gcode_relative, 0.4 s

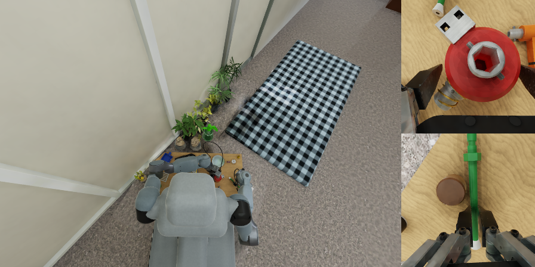R 216 -344 82, 2 2 -100, -71 70 0, 9. L 255 -189 102, -25 -43 -87, -87 49 1, 90. Camera -4 -20 1557, 42 -1 -91, 2 -100 2

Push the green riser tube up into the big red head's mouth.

T1 G91 G1 X0.8 Y-34.9 Z38.2 A-0.1 B-0.1 C0.0 S0.0
T2 G91 G1 X12.8 Y20.8 Z42.5
